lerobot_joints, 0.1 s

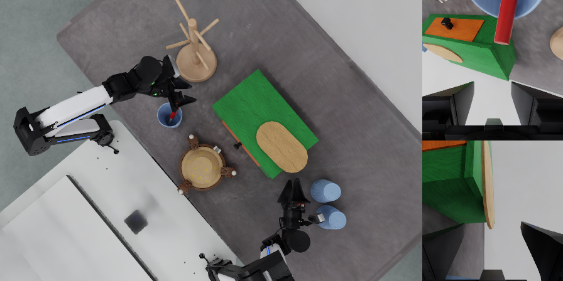R joints -14 105 24 76 -57 92, 370 -243 113, 72 69 -7, 13 -4 99, 76. L joints -9 61 45 -22 25 -9, 307 179 180, 61 -54 -59, 35 84 -41, 51. Camera 176 -70 1286, 7 9 -99, 75 -66 0
{"right_j1.pos": -13.5, "right_j2.pos": 104.9, "right_j3.pos": 23.9, "right_j4.pos": 76.0, "right_j5.pos": -57.3, "right_j6.pos": 91.8, "right_grip.pos": 87, "left_j1.pos": -8.8, "left_j2.pos": 61.3, "left_j3.pos": 44.7, "left_j4.pos": -22.3, "left_j5.pos": 25.2, "left_j6.pos": -9.1, "left_grip.pos": 58}

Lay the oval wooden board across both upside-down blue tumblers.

{"right_j1.pos": -13.1, "right_j2.pos": 109.1, "right_j3.pos": 24.7, "right_j4.pos": 83.3, "right_j5.pos": -58.4, "right_j6.pos": 91.5, "right_grip.pos": 87, "left_j1.pos": -8.8, "left_j2.pos": 61.3, "left_j3.pos": 44.7, "left_j4.pos": -22.3, "left_j5.pos": 25.2, "left_j6.pos": -9.1, "left_grip.pos": 57}
